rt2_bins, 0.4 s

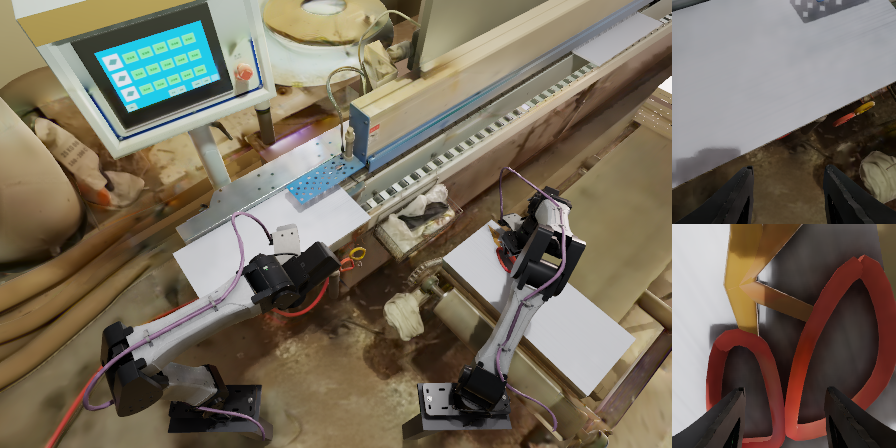R 415 -539 118, 1 -1 -100, 26 -97 1, 41. L 253 106 372, 69 8 -72, 19 -98 7, 36. Camera -137 14 1123, 55 -1 -84, -1 -100 0

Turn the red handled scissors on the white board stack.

0 128 128 127 128 128 128 141 128 128 128 128 128 128 154
